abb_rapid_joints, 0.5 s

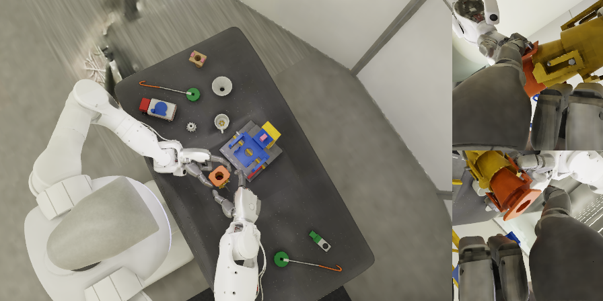R joints 118 -57 -34 115 -51 -1 -7, 410 -42 258, -18 64 -75, -98 -19 7, 84, tips -60 -49 198, -58 -147 197, -23 -77 97, -4 -81 91, 15 -88 82. L joints 55 -51 -3 111 -45 -43 15, 398 -1 193, 18 -98 -9, 98 19 -10, 68, tips -53 60 200, -52 143 199, -21 75 100, -1 76 94, 18 83 84. Camera 385 -87 1322, 8 14 -99, 87 -50 0
T_ROB_R: MoveAbsJ [117.7,-57.3,-34.1,115.0,-51.1,-1.4,-6.7], vmax, fine, tool0;
T_ROB_R: g_MoveTo 84.1;
T_ROB_R: Set_thumb [-59.9,-49.5,198.2];
T_ROB_R: Set_index [-58.3,-147.3,196.8];
T_ROB_R: Set_middle [-23.1,-77.4,96.7];
T_ROB_R: Set_ring [-3.6,-80.5,90.8];
T_ROB_R: Set_little [15.5,-87.7,82.0];
T_ROB_L: MoveAbsJ [55.1,-51.3,-3.5,110.9,-45.4,-42.9,15.3], vmax, fine, tool0;
T_ROB_L: g_MoveTo 68.0;
T_ROB_L: Set_thumb [-52.5,60.2,200.3];
T_ROB_L: Set_index [-52.4,142.6,199.1];
T_ROB_L: Set_middle [-20.6,75.4,100.5];
T_ROB_L: Set_ring [-1.0,76.1,94.2];
T_ROB_L: Set_little [18.2,82.8,84.5];

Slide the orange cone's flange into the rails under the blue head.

T_ROB_R: MoveAbsJ [120.0,-60.2,-33.5,113.6,-50.7,3.0,-3.6], vmax, fine, tool0;
T_ROB_R: g_MoveTo 86.3;
T_ROB_R: Set_thumb [-59.8,-49.8,198.2];
T_ROB_R: Set_index [-58.1,-146.9,196.8];
T_ROB_L: MoveAbsJ [55.4,-50.6,-2.6,109.2,-44.8,-41.6,15.3], vmax, fine, tool0;
T_ROB_L: g_MoveTo 25.6;
T_ROB_L: Set_thumb [-52.6,60.0,200.3];
T_ROB_L: Set_index [-52.5,142.7,199.1];
